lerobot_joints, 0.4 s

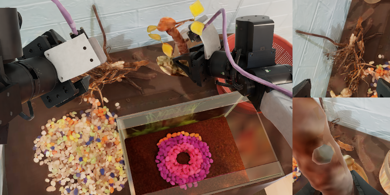R joints -3 96 71 -18 -38 -13, 453 -153 209, 62 58 -54, 54 -81 -24, 24. L joints -14 99 109 -59 17 59, 420 76 324, 54 -44 -72, -84 -30 -45, 61. Camera 150 0 754, 37 -8 -92, -22 -98 0
{"right_j1.pos": -3.5, "right_j2.pos": 96.1, "right_j3.pos": 71.4, "right_j4.pos": -18.1, "right_j5.pos": -37.9, "right_j6.pos": -12.6, "right_grip.pos": 27, "left_j1.pos": -13.9, "left_j2.pos": 98.6, "left_j3.pos": 109.5, "left_j4.pos": -59.3, "left_j5.pos": 17.4, "left_j6.pos": 58.9, "left_grip.pos": 69}

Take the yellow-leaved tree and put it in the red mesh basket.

{"right_j1.pos": -12.5, "right_j2.pos": 94.5, "right_j3.pos": 73.5, "right_j4.pos": -28.4, "right_j5.pos": -37.7, "right_j6.pos": -15.1, "right_grip.pos": 7, "left_j1.pos": -11.8, "left_j2.pos": 94.2, "left_j3.pos": 105.5, "left_j4.pos": -59.7, "left_j5.pos": 14.8, "left_j6.pos": 48.9, "left_grip.pos": 69}
